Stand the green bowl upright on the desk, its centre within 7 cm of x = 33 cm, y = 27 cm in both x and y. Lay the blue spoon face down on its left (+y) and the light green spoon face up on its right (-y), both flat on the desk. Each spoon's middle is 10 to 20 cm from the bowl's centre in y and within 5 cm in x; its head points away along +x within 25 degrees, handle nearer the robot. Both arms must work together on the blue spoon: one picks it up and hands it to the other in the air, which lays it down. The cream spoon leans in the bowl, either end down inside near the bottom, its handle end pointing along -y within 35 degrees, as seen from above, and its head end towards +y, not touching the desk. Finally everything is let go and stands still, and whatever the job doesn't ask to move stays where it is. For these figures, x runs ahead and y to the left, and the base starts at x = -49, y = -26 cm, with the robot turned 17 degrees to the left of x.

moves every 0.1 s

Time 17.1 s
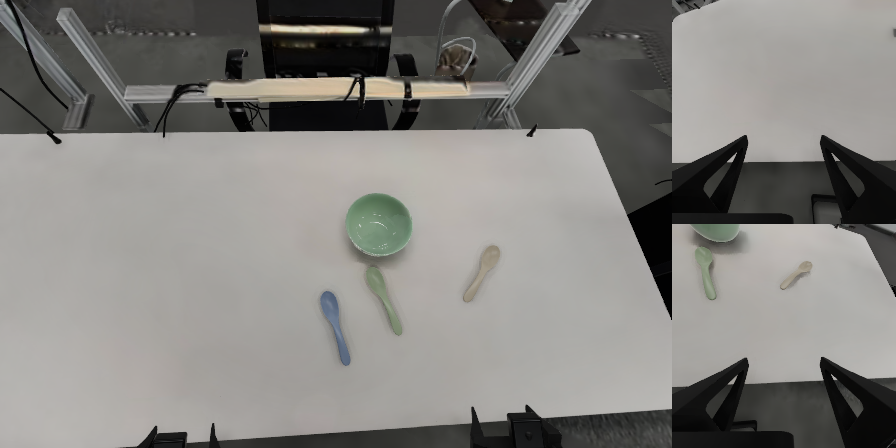C568 R584672230510567574598479505089e579617113 L445675222485568572598520502090e459618106

R507499498499504503500 L499492494499500496492 B500500501
R512498496498508507500 L498485488498500491492
R520497494498512509490 L494476482498500488483
R518497494498513511490 L493476476496500486488
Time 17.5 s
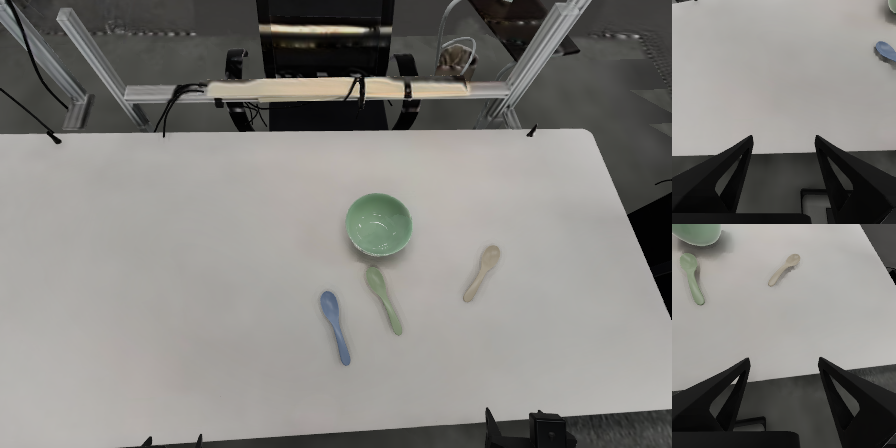C568 R590671229513569571599487495082e578617113 L444667218493570571600508502072e457619102

R513499495498510509495 L497484480497500489493
R514498495498510509495 L497483482497500489488
R516498494497512510495e483502508 L498480478496500486487
R516497496498510508500e483501507 L495480483498500490493
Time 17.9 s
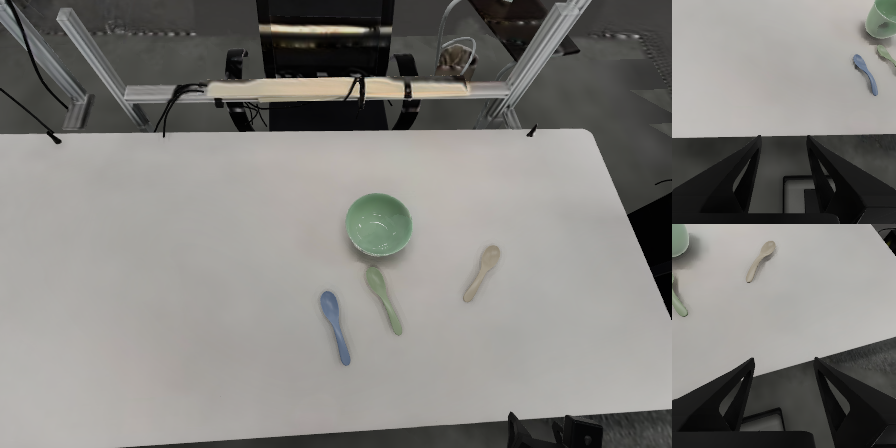C568 R599671226516573566598498479073e574618115 L442658211503572569600492504055e455620097

R512497497499509509493 L499485487499501492494
R514496496498512512493 L502490485497501491494
R524494494497516514490 L498492490498500495500
R521494496498514512494 L501497498
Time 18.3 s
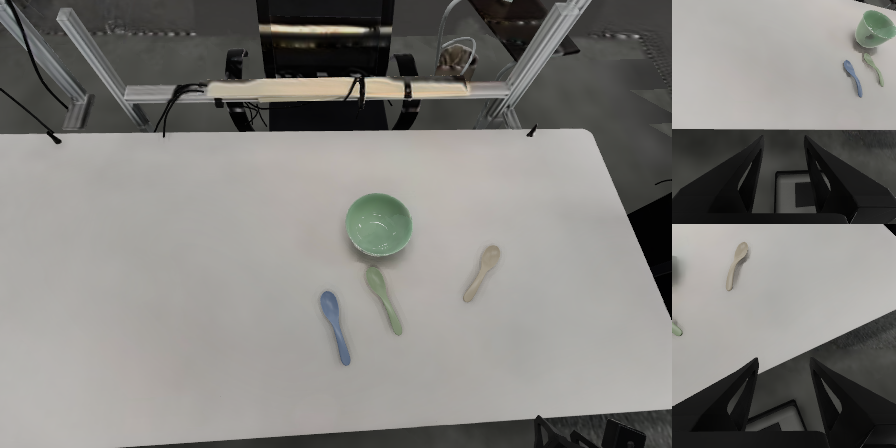C568 R607668224516577561592511463062e570617119 L441654207508573568599484505049e455620095

R509498498499508509500 L503501499
R506500498498507508494e490494514 L503501499
R508500496498508508494e489492516 L503501499
R508497498499507507500 L503502499
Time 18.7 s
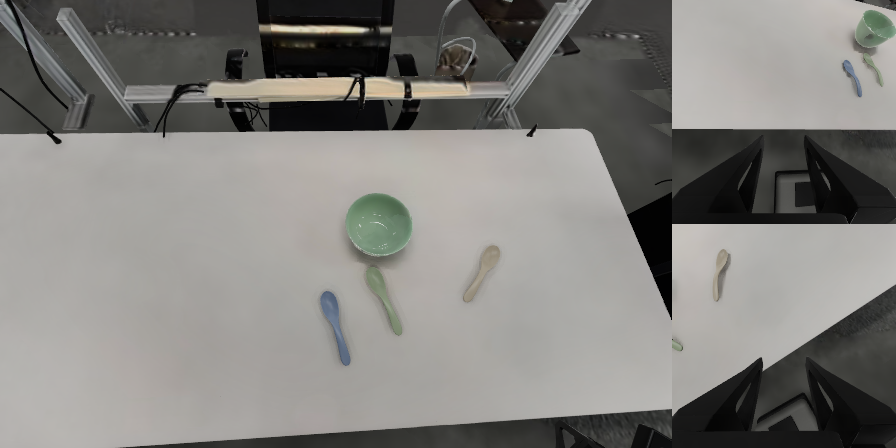C568 R613668222516580558586518452053e568614123 L441654207509573568599484505049e455620095

R503498501499505506500 L503501499
R502501500499504505500 L502501499
R502500499499503504500
R502500498499504505500
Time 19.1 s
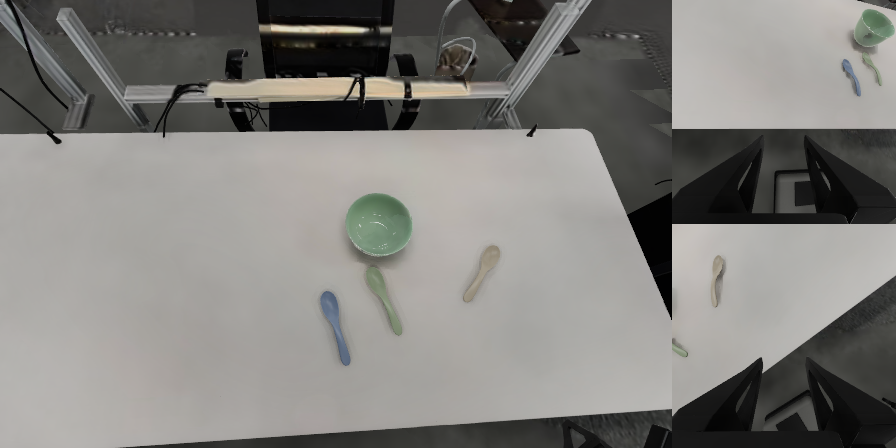C568 R616667222515581556582521447053e567612126 L441654206509573567599484504049e455620095

R504500498499504505500e494492511
R503500499499504505500e494492512
R498500501499502504500
R494500502
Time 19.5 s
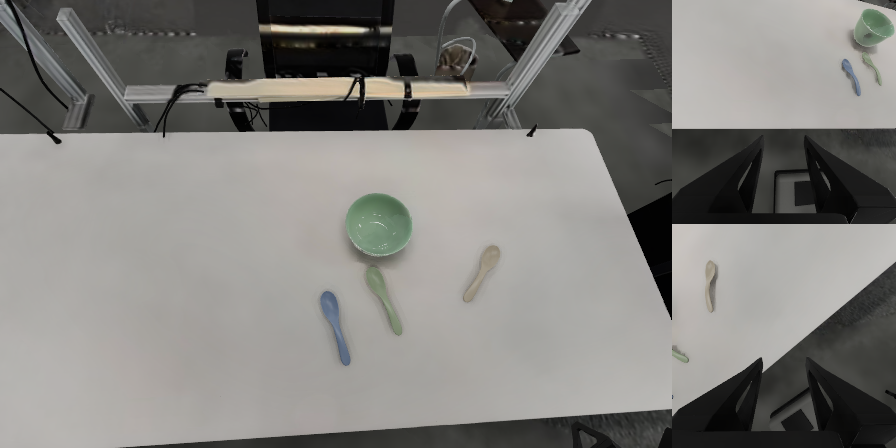C568 R618666221515583554579523443053e566610129 L441654206509573567599484504049e455620095

R495501501
R495502500
R496502501
R496502501
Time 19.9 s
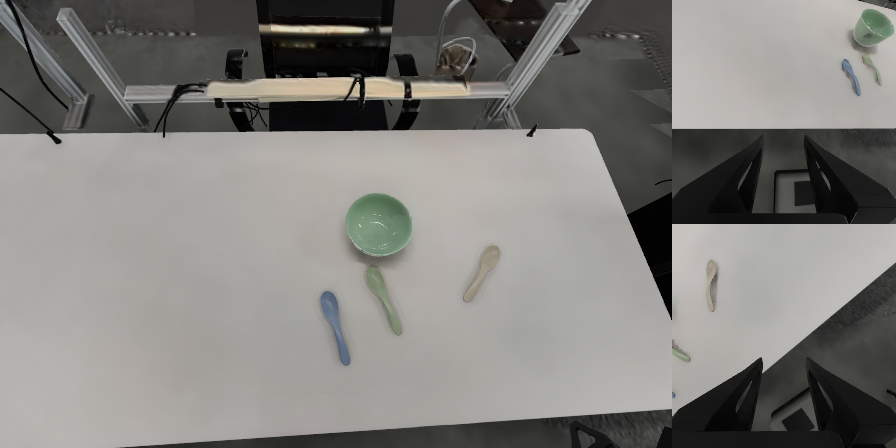C568 R618667221514583554579524443053e566610130 L441654206510573567599484504049e455620095

R497501500
hold
hold
hold
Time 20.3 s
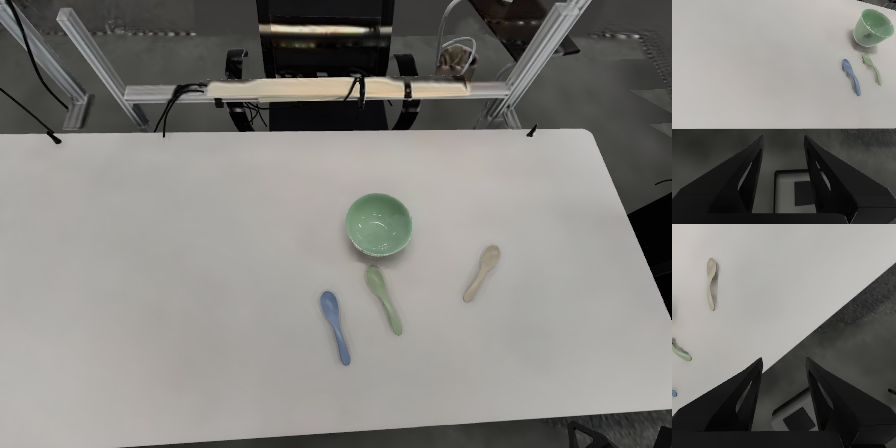C568 R617667221513583554579524443053e566610130 L441654206510573567599484504049e454620095

hold
B504503500
B508505500
B512508500
B515510500
B516511500
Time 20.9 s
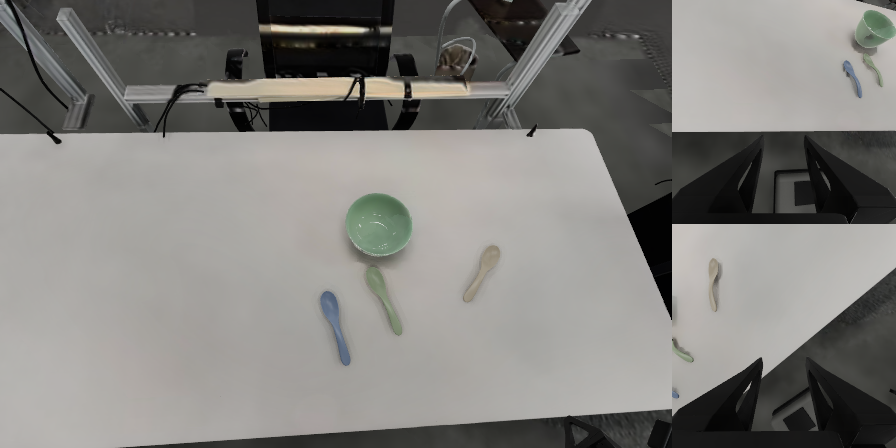C568 R615667224513583554579525443053e564610132 L440654209510573567599483504049e453620097

B516512500
B516512500
B516512500
B516512500
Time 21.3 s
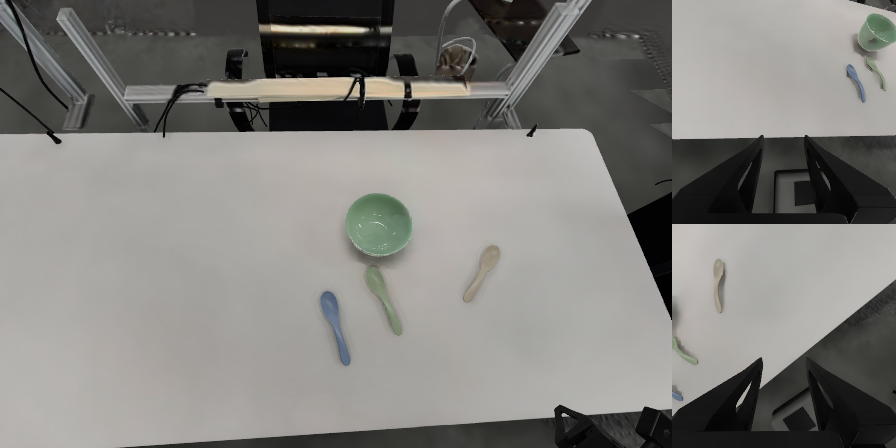C568 R612667228513583554579525443053e561610136 L437654213510573567599483504049e450620101

B516512500
B516512500
B516512500
B516511500
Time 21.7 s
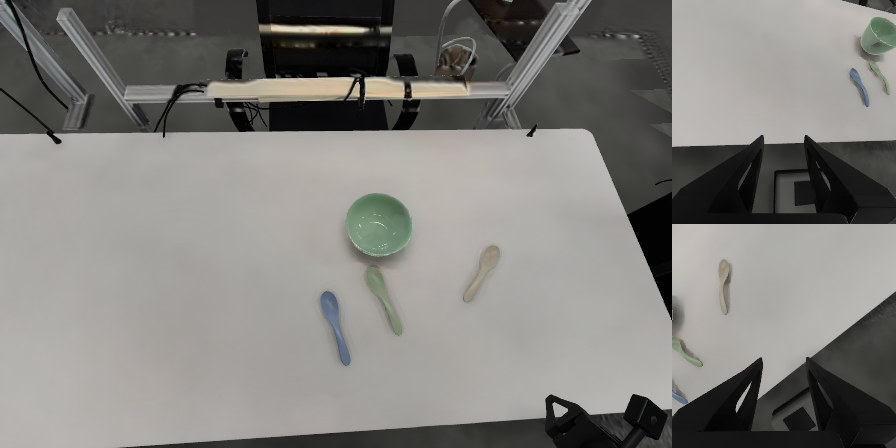C568 R609667232513583554579525443053e558610140 L434654217510573567599483504049e447620105

B517511500
B517511500
B516512500
B516512500
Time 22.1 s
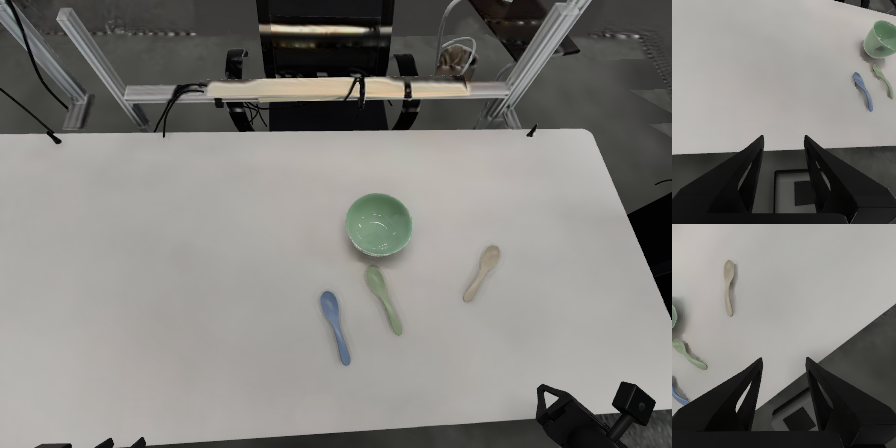C568 R606667236513583554579525443053e555610145 L431654221510573567599483504049e444620110

B516512500
B516512500
B516512500
B516512500
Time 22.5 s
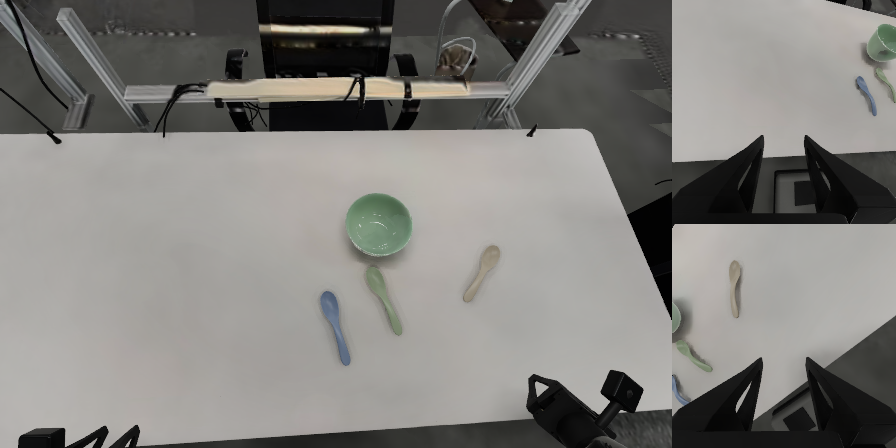C568 R603667240513583554579525443053e552610148 L428654225510573567599483504049e441620114

B516512500
B516512500
B516511500
B516511500
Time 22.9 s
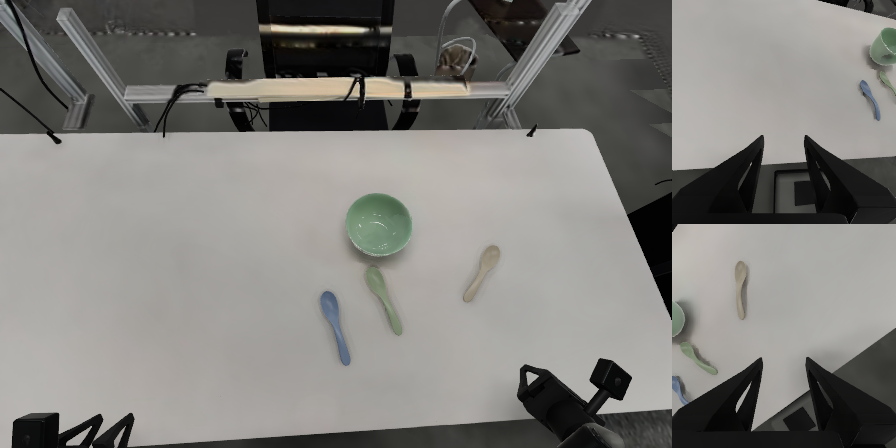C568 R600667244513583554579525443053e549610153 L425654229510573567599483504049e438620118

B516511500
B516512500
B517512500
B517512500
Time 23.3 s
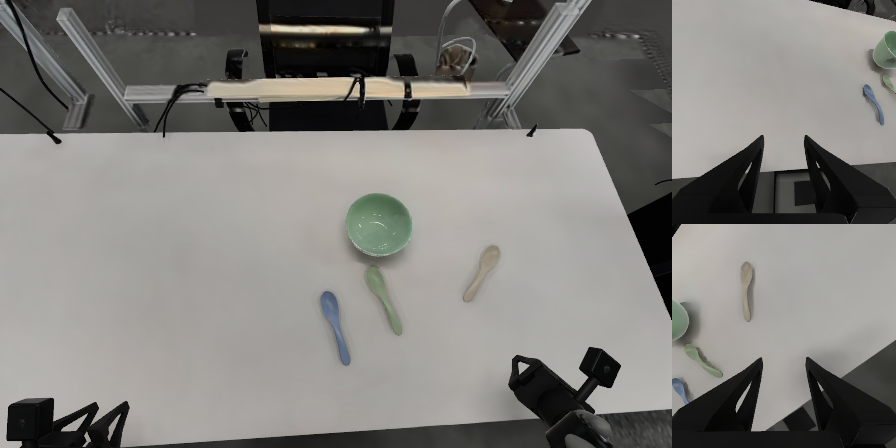C568 R598667248513583554579525443053e547610157 L422654233510573567599483504049e435620122

B517512500
B516512500
B516512500
B516512500
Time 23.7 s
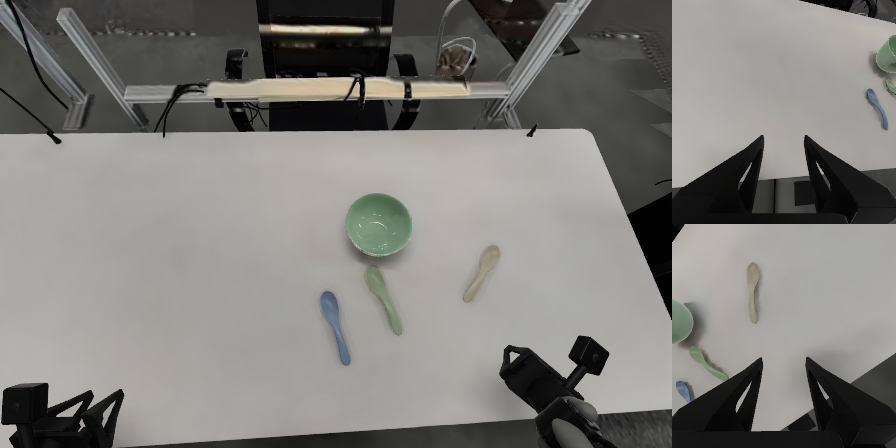C568 R595667252513583554579525443053e544610161 L419654237510573567599483504049e432620126

B516511500
B516511500
B516511500
B516512500
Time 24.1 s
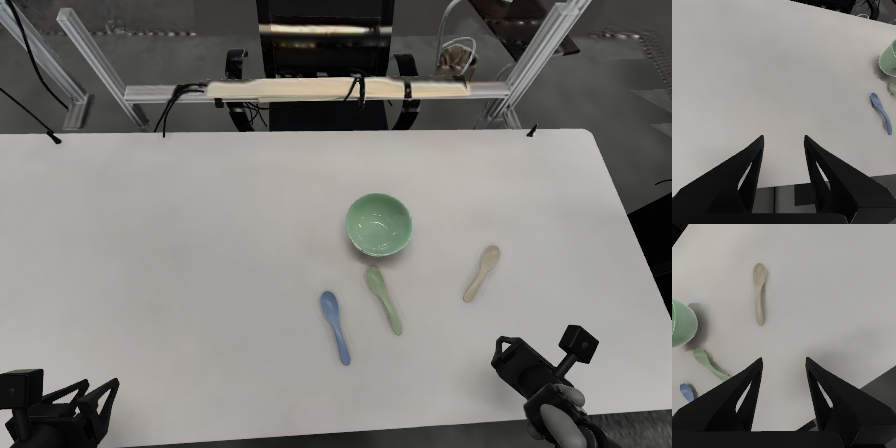C568 R592667256513583554579525443053e541610165 L416654241510573567599483504049e430620130

B516512500
B516512500
B516512500
B516512499
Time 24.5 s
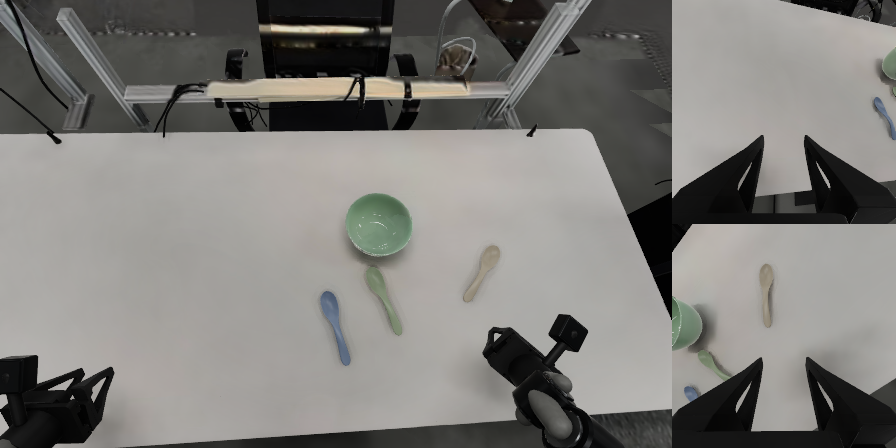C568 R589667260513583554579525443053e538610169 L413654245510573567599483504049e427620134

B516512500
B516512500
B516512500
B517511500
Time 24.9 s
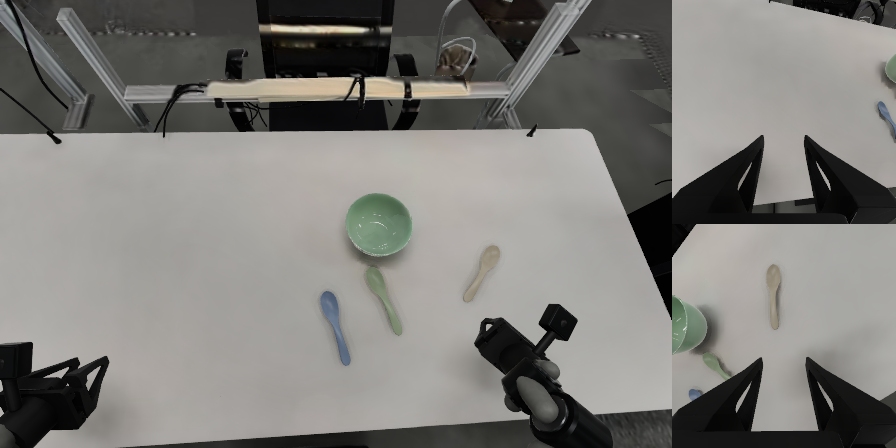C568 R586667264513583554579525443053e535610173 L410654249510573567599483504049e424620138

B517511500
B517511500
B516512500
B516512500
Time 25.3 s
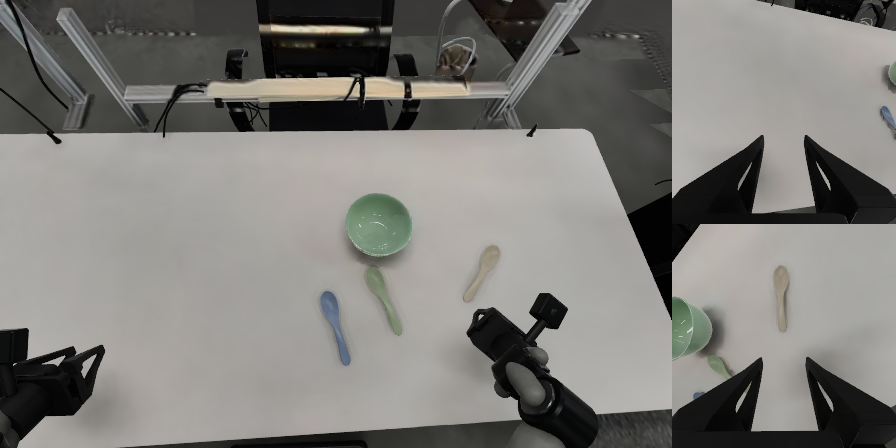C568 R583667268513583554579525443053e532610177 L407654253510573567599483504049e421620142

B516512500
B516512500
B516512500
B516512500
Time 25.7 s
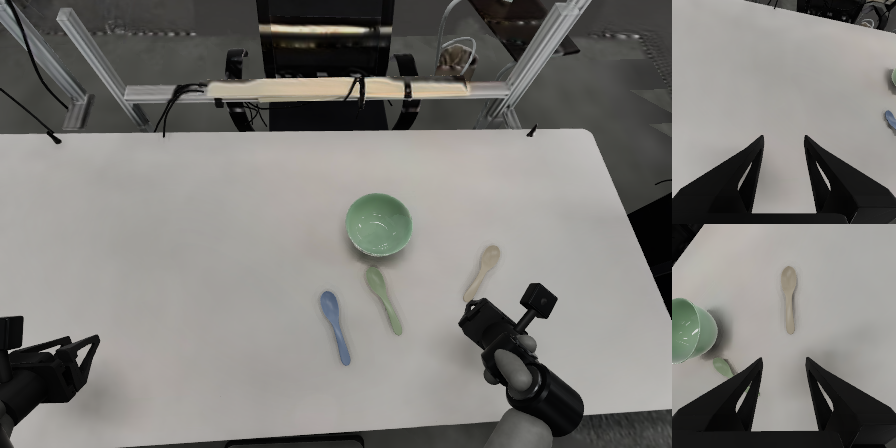C568 R580667272513583554579525443053e529610181 L404654257510573567599483504049e418620146

B516512499
B516511499
B516511500
B516511500
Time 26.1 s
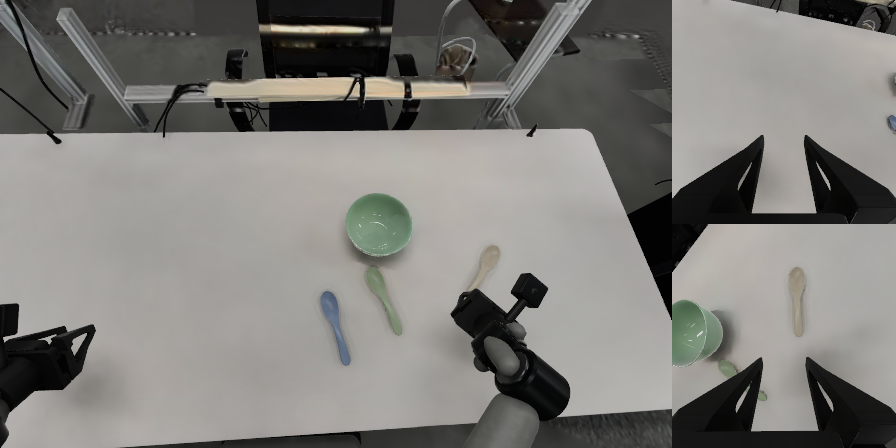C568 R577667276513583554579525443053e526610185 L402654262510573567599483504049e415620150

B516512500
B516512500
B516512500
B516512500
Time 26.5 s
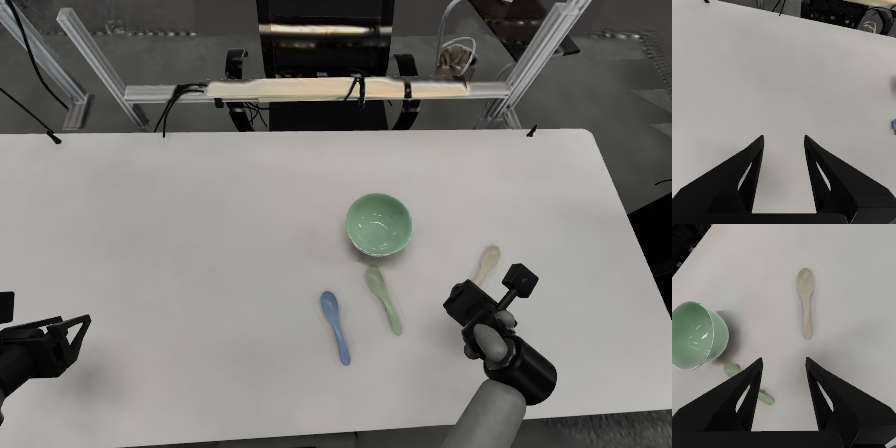C568 R574667280513583554579525443053e523610189 L399654266510573567599483504049e412620154

B516512500
B516512500
B516512500
B516511500
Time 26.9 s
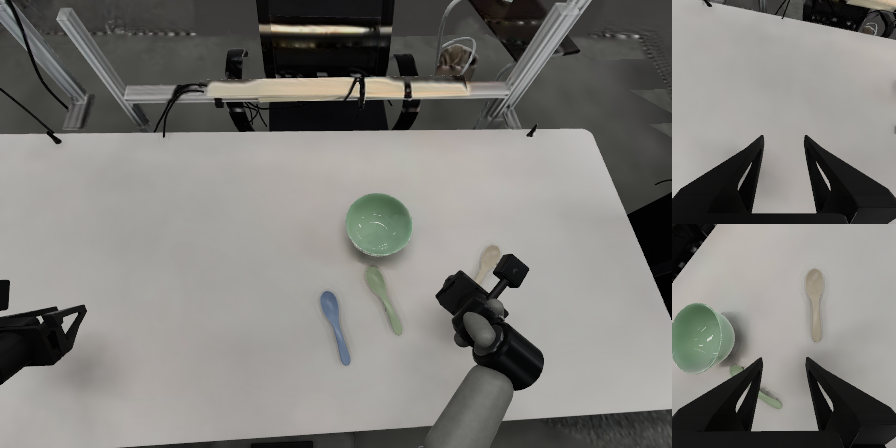C568 R571667284513583554579525443053e520610193 L396654270510573567599483504049e409620158

B516511500
B517511500
B516512500
B517512500
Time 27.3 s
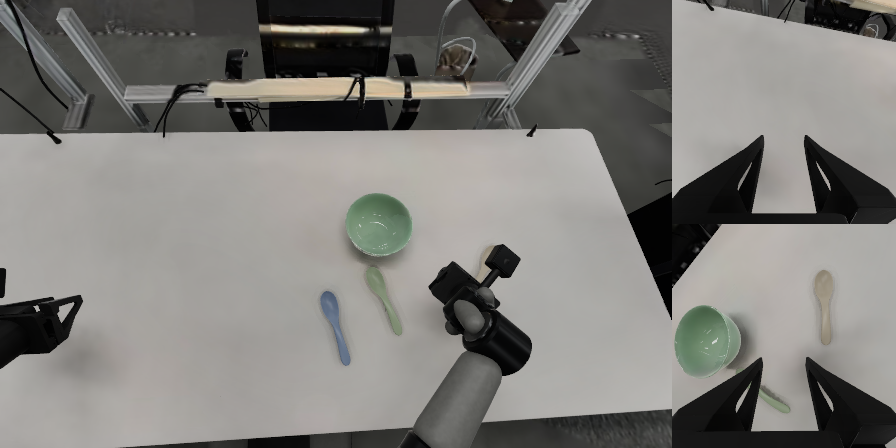C568 R568667288513583554579525443053e517610197 L393654274510573567599483504049e406620162

B516512500
B516512500
B516512500
B516512500
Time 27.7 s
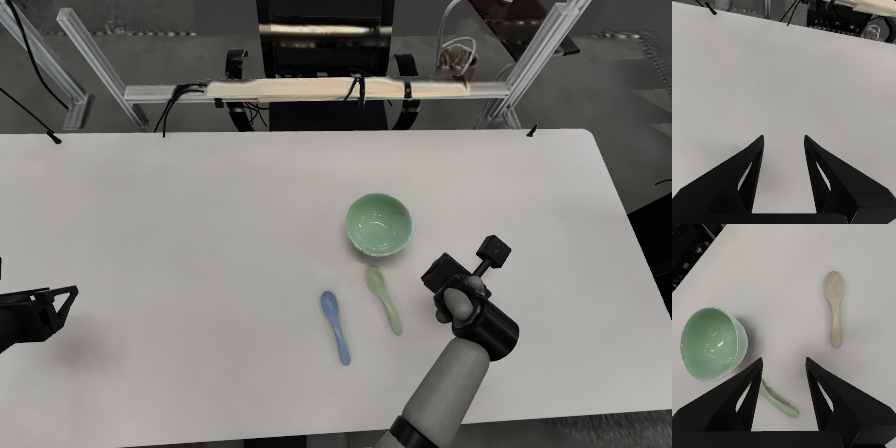C568 R565667292513583554579525443053e514610201 L390654278510573567599483504049e403620166

B516512500
B516511500
B516511500
B516511500
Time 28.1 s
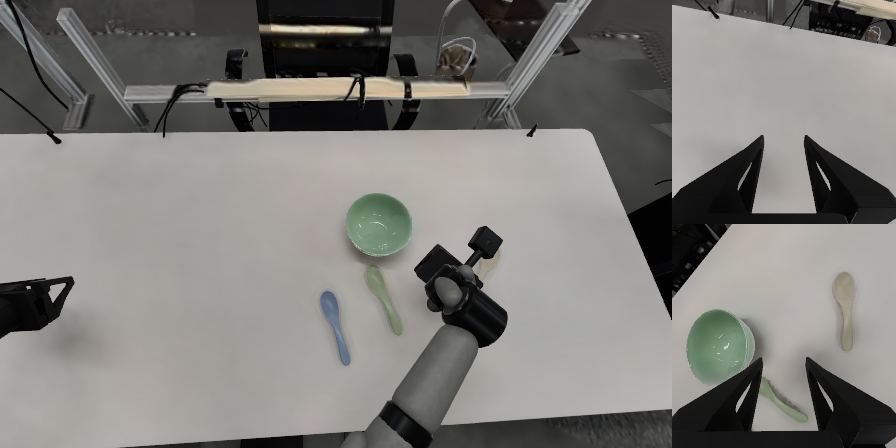C568 R562667297513583554579525443053e511610205 L387654282510573567599483504049e400620170

B516512500
B516512500
B517512500
B517512500
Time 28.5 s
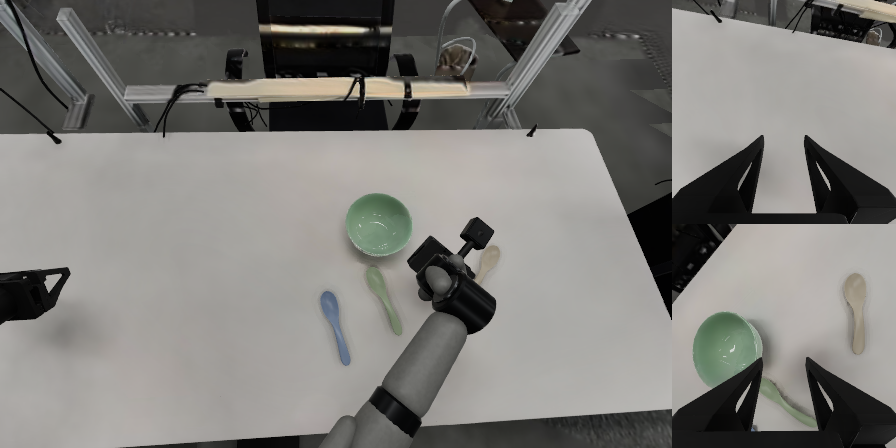C568 R559667301513583554579525443053e508610209 L384654286510573567599483504049e397620174

B517512500
B516512500
B516512499
B516511499
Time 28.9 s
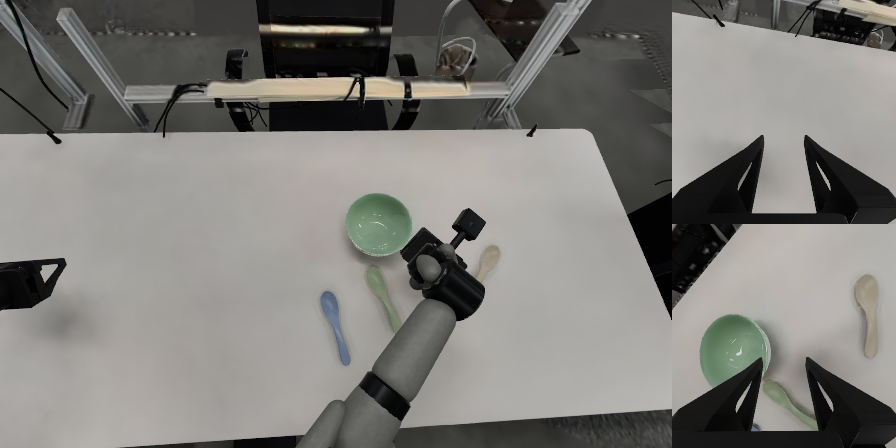C568 R556667305513583554578525443053e505610213 L381654290510573567599483504049e394620179

B516511500
B516511500
B516512500
B512509500
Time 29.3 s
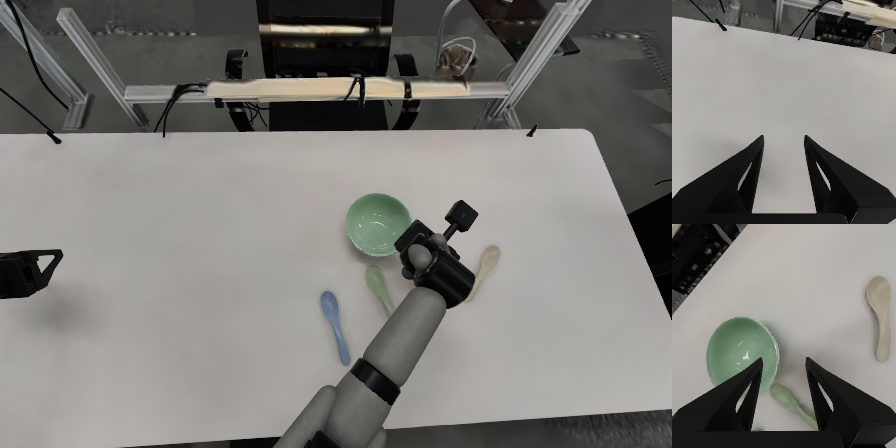C568 R554667309513583554578525443053e503610217 L378654294510573567599483504049e392620182

B508506500
B504504500
hold
hold
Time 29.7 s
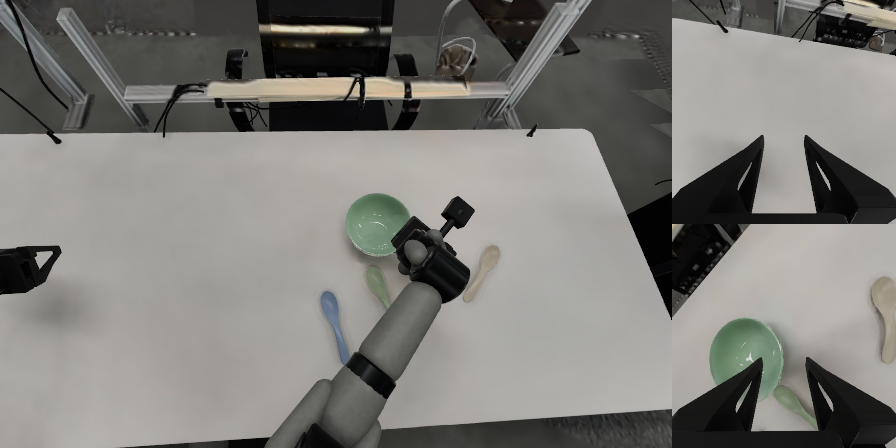C568 R553667310513583554578525443053e502610219 L377654295510573567599483504049e390620184

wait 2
R499509504500500499496
R498517506
R498521506
R499517506
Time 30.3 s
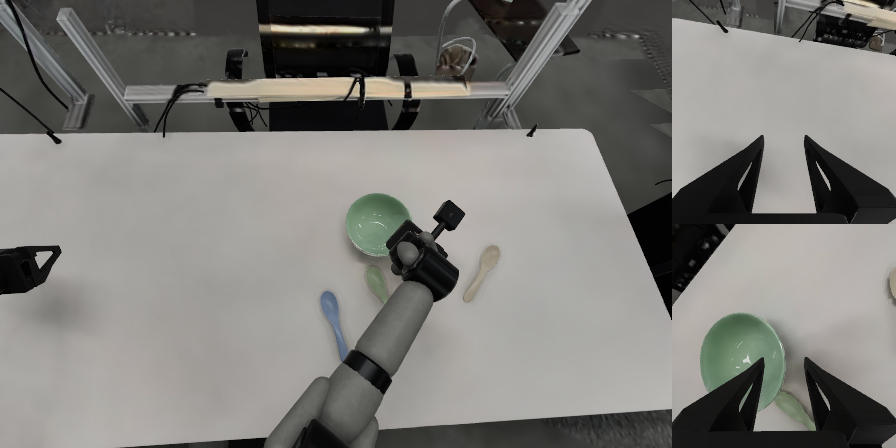C568 R550674311512584553578525443049e502609220 L377654295510573567599483504049e390620184

R500511507
R503507505
R502507504
R502507503
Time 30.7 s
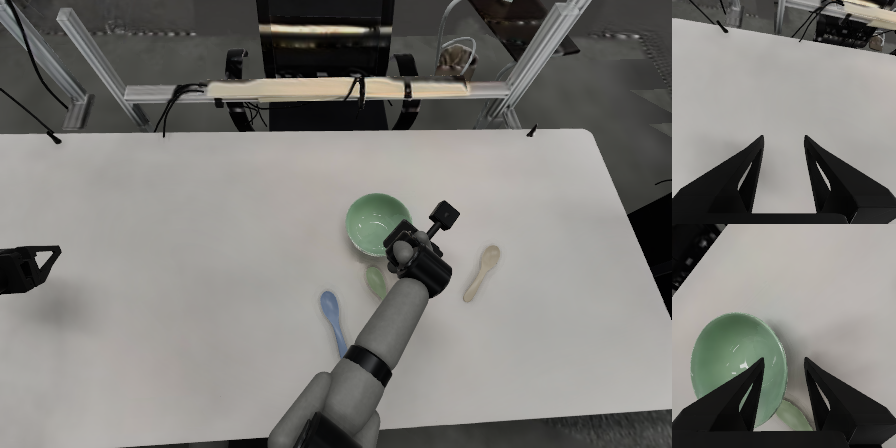C568 R550678313512584554578525443049e503607222 L377654295510573567599483504049e390620184

R502506503
R502506503
R502506503
R502504502
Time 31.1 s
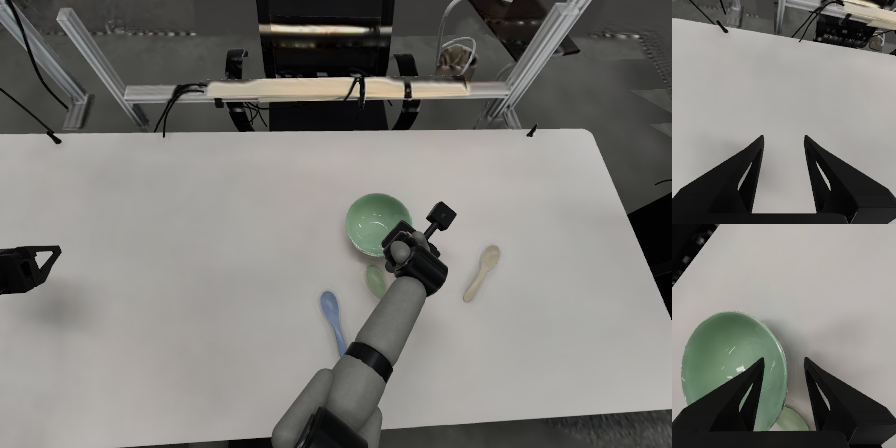C568 R550680314512584553578525443049e504606223 L377654295510573567599483504049e390620184

R502501501
R503499501
R503499501
R503499501
R502500500
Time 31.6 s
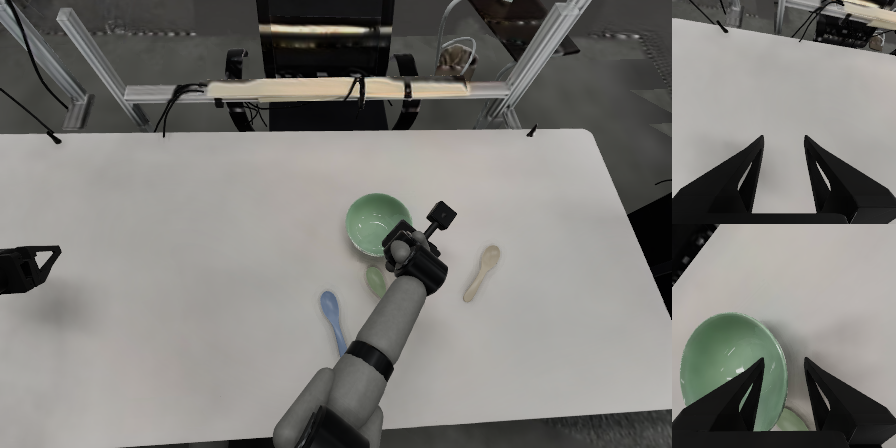C568 R550680314513584553578525443049e505605224 L377654295510573567599483504049e390620184

hold
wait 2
R501503502501500500489
R503506504500500500489
R502505502500499500460
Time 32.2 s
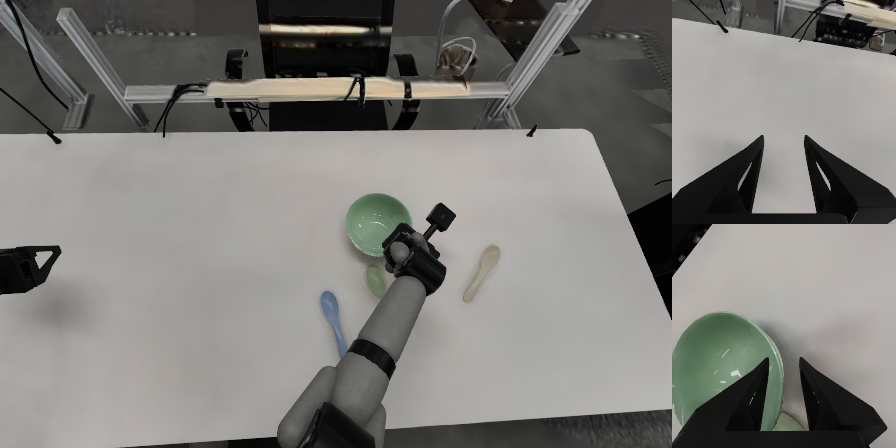C568 R551683314513584553578524443031e506604225 L377654295510573567599483504049e390620184

R502498503501499500463
R501496503501500500476
R500499502500500500494
R499499501500500500494
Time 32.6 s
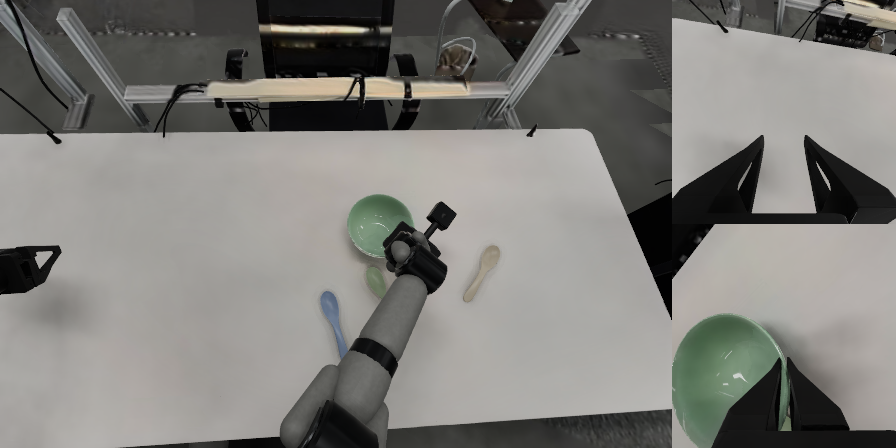C568 R551682315513584553579524443007e506603225 L377654295510573567599483504049e390620184

R500498501501500500494
R499490500
R499480501
R498478501
